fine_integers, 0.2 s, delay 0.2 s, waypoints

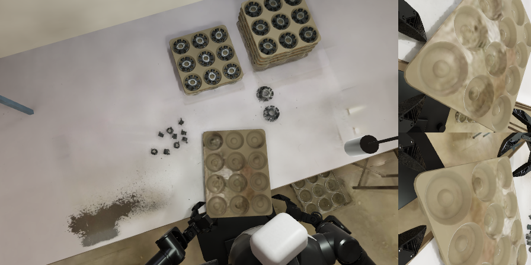R 117 -143 7, 43 61 -67, 81 -59 -2, 92. L 190 142 12, 23 -63 -74, -94 -34 -1, 92. Camera 334 166 1464, 18 -6 -98, -31 -95 0
11679,-14343,670,-22920,-11463,-10050,9240,19003,14209,1212,21258,-14979,8289,9240

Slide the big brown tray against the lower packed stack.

13895,-15692,1079,-22902,-11584,-10297,9237,19027,13052,1262,21370,-14746,8245,9240
